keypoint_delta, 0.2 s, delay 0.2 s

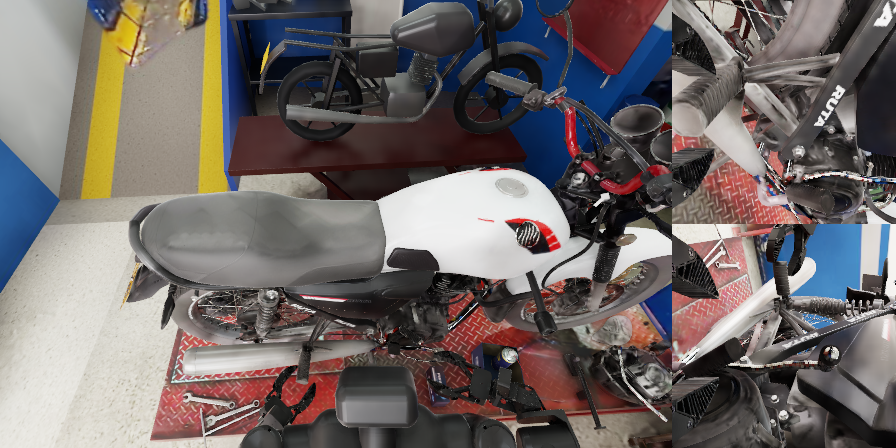R 272 1023 277, -88 21 43, 44 -1 90, 70. L -112 1069 263, 50 34 79, 74 30 -60, 65. Camera 1482, -1 78 63, 100 1 0

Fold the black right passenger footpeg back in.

R434461460497439501490441495 L453480529506501486521506491
